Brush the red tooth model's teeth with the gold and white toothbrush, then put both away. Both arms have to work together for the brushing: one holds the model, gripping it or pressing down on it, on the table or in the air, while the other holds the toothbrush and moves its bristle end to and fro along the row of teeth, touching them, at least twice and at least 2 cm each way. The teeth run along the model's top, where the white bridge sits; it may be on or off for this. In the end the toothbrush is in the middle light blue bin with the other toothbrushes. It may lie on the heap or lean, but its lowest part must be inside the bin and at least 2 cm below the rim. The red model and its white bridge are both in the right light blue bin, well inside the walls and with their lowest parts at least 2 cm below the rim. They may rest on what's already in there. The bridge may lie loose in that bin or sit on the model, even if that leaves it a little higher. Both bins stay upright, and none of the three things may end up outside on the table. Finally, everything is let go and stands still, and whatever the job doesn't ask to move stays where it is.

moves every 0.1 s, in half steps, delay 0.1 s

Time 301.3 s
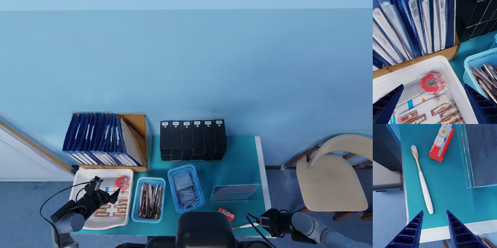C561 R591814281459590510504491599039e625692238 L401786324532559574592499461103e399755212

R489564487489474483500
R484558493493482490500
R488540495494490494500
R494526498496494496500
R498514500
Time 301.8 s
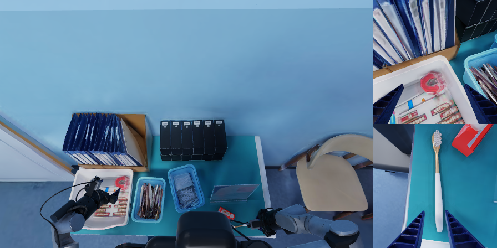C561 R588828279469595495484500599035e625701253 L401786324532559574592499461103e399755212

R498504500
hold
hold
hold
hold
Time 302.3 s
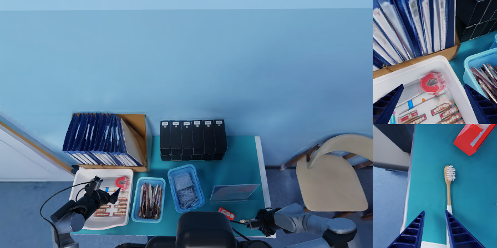C561 R588829279470595495483500599035e624702254 L401786324532559574592499461103e399755212

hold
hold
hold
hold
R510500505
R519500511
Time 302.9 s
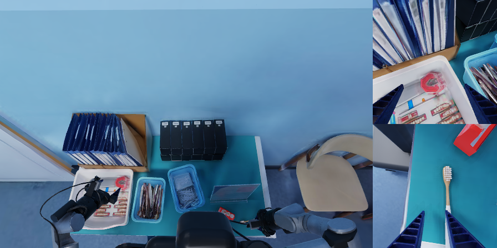C561 R588829279469595495483500599035e624702254 L401786324532559574592499461103e399755212

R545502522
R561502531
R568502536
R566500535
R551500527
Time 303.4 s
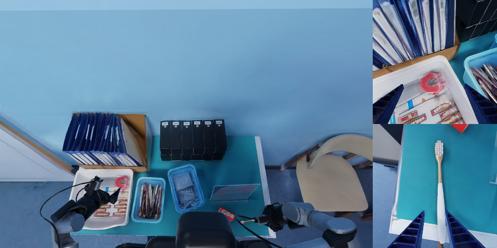C561 R600829285469595494483500598035e624702255 L401786324532559574592499461103e399755212

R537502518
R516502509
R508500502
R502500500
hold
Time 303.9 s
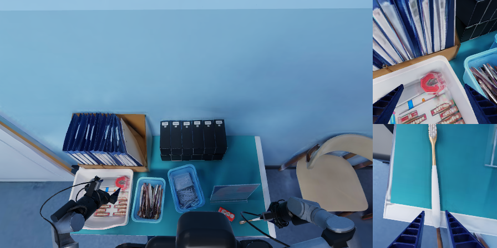C561 R606829288470595495483500599035e624703256 L401786324532559574592499461103e399755212

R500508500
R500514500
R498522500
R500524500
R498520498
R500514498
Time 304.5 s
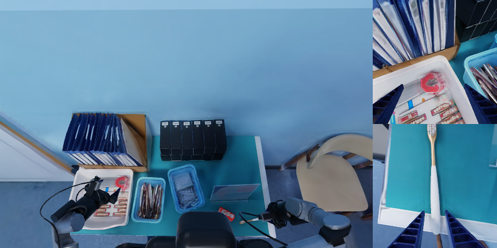C561 R605833288469595495483500599035e624706258 L401786324532559574592499461103e399755212

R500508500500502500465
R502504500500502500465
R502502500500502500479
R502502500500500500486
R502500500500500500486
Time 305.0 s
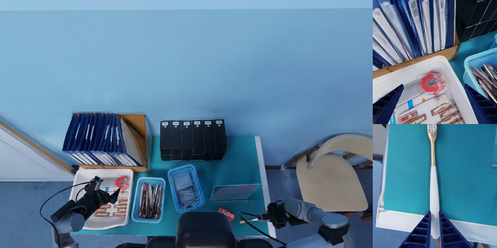C561 R604834288469595495484500599014e624707258 L401786324532559574592499461103e399755212

R502500500500500500486
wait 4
R502490500 L506500498498500496500
R500478500 L512498495496500494500
R492454498500502500490 L527498489495500486494
R482436493498504504490 L539496486491500480494
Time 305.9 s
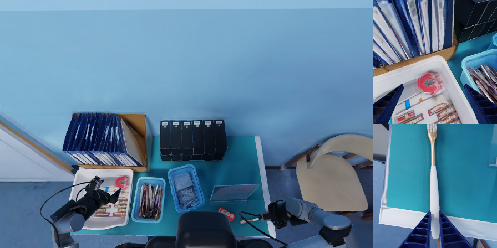C561 R605831288470595495484500599014e624705256 L403786323534559573592495461102e399755212

R459426488491512514490 L551496479487500471489
R437424483485520521490 L563494475486500465492
R413428480479530529490 L572496472482500461487
R397432475474538535490 L578494470482500459490
R389434470472540539490 L580494468482500457486
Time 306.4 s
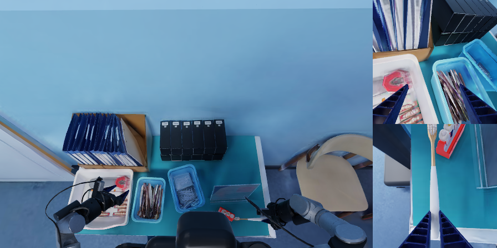C561 R590813283452587490503513599014e625697249 L419784318551555566586463464085e400755211

R391436468472542539490 L578494468482502457490
R391440472470542539490 L578496470482502457487
R389444474468542540490 L580496472482500459491
R387454484468542540490 L582498472482500461489
R388462492468544540490 L584496472484500461493
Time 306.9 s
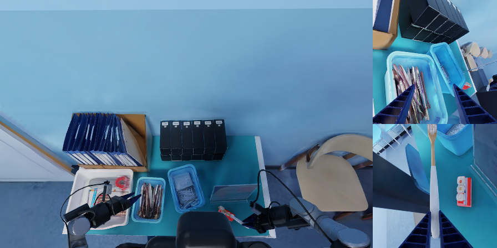C561 R561797278421561496530545584014e625696247 L439782310570541558564428473064e405759209

R386466498468544540490 L583498474484500463491
R388470498466544540490 L585500476486500465494
R386470500466542542490 L587500478486500465492
R386470500466544542490 L587500478486500465495
R385472508466544542490 L587500478486500465492
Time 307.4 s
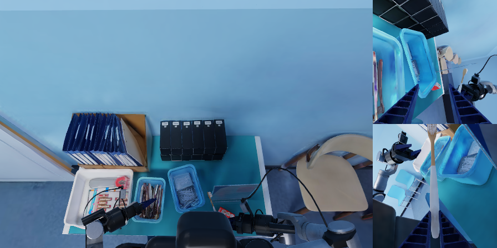C561 R532788280407529521536578552014e624707254 L461781304581524554537408485050e416765205

R387476514464542542490 L587500476486500465495
R388480530466544542490e466624548 L581500478486500467493
R390480538466544544490e441636557 L575500482488500469495
R398488537468538540490 L561500485489500475495e519500487
R410490535472536535490 L551502487491500480500e503494488
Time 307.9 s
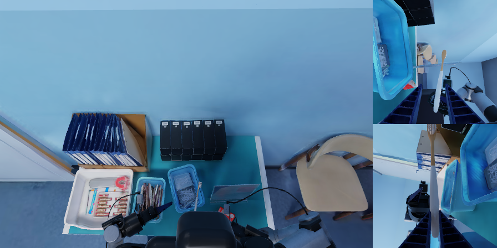C561 R503783288415505553515598513014e617734264 L481781299585506553509401496040e428769201

R441494527483526523490 L535504488493502488500
R461496512489514515490e444544529 L522502493496500492500
R484502507496506506490e471518519 L510500499
R492498500 L504502498e490496499
Le486496501
